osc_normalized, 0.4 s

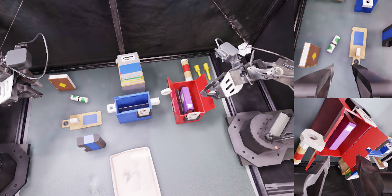R 152 -277 170, 27 55 -79, -56 76 33, 42. L 213 269 201, 7 -42 -91, -99 -16 0, 27. Camera -122 -38 732, 43 -6 -90, -14 -99 0

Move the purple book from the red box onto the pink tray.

[0.012, 0.086, -0.001, -0.247, 0.261, -0.295, -0.56, 0.000, 0.000, 0.000, 0.000, 0.000, 0.000, -0.01]
